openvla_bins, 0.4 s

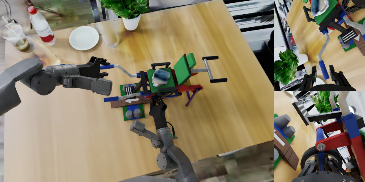R 73 25 876, -18 -89 42, 49 -45 -75, 11. L -108 -77 744, 57 -18 80, -21 91 35, 31. Camera 878, 0 -43 -90

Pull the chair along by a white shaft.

128 128 128 128 128 128 0 120 127 129 123 144 80 109
